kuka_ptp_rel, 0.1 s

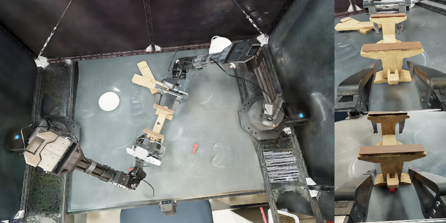R joints -36 37 11 -110 -80 43, 74 -27 51, -82 44 -36, 47 88 0, 56. L joints -34 36 17 74 79 -140, -44 35 55, 84 -44 -31, -47 -88 0, 55. Camera -222 -22 923, 31 -2 -95, -10 -99 -2

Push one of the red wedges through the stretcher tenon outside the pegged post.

R: PTP_REL {A1 -0.86, A2 -0.18, A3 -0.23, A4 -0.68, A5 -0.72, A6 0.18}
R: GRIP(56.3)
L: PTP_REL {A1 -1.05, A2 -0.22, A3 -0.09, A4 -0.89, A5 0.73, A6 0.13}
L: GRIP(56.4)
